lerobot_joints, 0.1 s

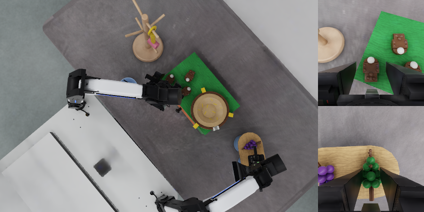R joints -14 106 93 -60 5 -160, 404 -421 134, 24 -16 -96, -57 -82 0, 32. L joints -44 106 87 -51 -37 124, 373 86 144, 59 21 -78, 31 -95 -2, 54. Camera 176 -70 1286, 7 9 -99, 75 -66 0
{"right_j1.pos": -13.8, "right_j2.pos": 105.9, "right_j3.pos": 93.0, "right_j4.pos": -59.6, "right_j5.pos": 5.4, "right_j6.pos": -159.5, "right_grip.pos": 37, "left_j1.pos": -44.4, "left_j2.pos": 105.7, "left_j3.pos": 87.4, "left_j4.pos": -50.8, "left_j5.pos": -36.7, "left_j6.pos": 124.4, "left_grip.pos": 62}

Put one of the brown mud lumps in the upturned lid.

{"right_j1.pos": -13.8, "right_j2.pos": 105.9, "right_j3.pos": 93.0, "right_j4.pos": -59.6, "right_j5.pos": 5.4, "right_j6.pos": -159.5, "right_grip.pos": 52, "left_j1.pos": -44.3, "left_j2.pos": 106.0, "left_j3.pos": 85.9, "left_j4.pos": -49.0, "left_j5.pos": -36.7, "left_j6.pos": 124.4, "left_grip.pos": 62}
